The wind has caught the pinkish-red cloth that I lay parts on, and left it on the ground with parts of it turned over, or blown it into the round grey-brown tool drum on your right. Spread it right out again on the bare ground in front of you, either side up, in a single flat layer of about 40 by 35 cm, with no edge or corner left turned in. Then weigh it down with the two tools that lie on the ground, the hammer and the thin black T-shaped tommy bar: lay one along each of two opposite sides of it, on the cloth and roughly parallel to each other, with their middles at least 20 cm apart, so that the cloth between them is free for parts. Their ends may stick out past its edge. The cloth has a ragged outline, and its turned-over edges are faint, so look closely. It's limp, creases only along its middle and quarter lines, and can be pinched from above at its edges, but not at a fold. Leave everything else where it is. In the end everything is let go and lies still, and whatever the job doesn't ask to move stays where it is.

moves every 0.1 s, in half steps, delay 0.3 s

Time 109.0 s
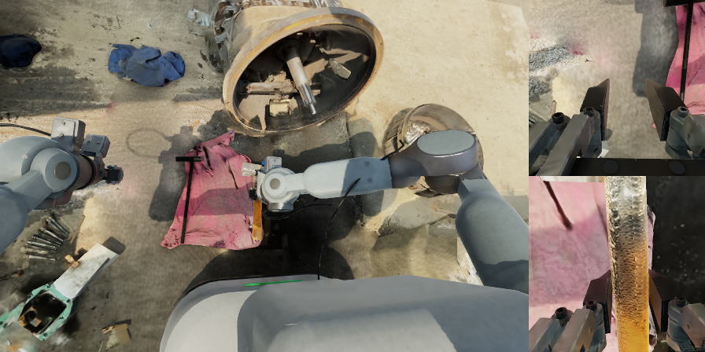C571 R549738287501600507600499501029e625612286 L449687290508597522600493494031e415565202

R500502496
R500502496
hold
hold
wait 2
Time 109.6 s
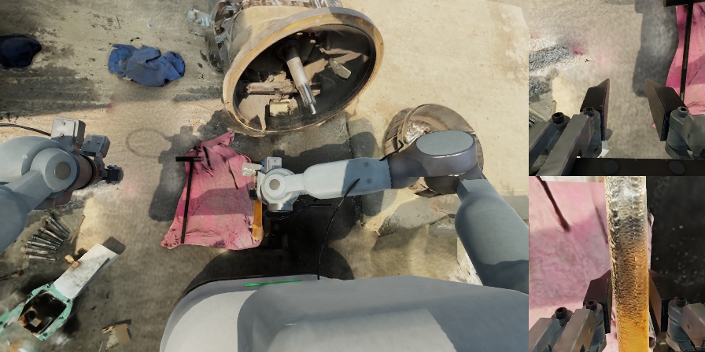C571 R550739287501600507600499501029e625612286 L449687290508597522600493494031e415565202

R500506498
R500512498
R500512498
R500512498
R498514498
R498514496e502518486
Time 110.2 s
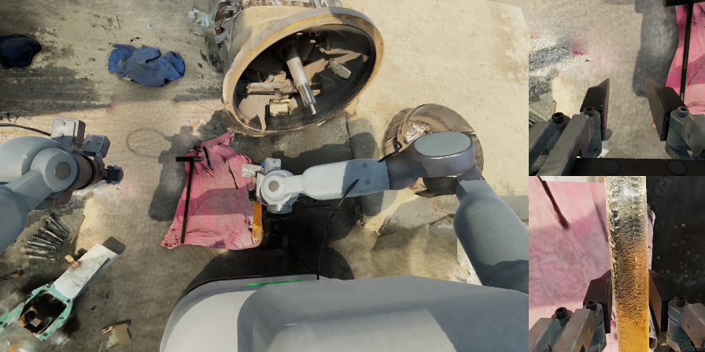C571 R549740286501600507600499501029e624613286 L449687290508597522600493494031e415565202

R500512498e506520483
R500512496
R502512500
R500512500
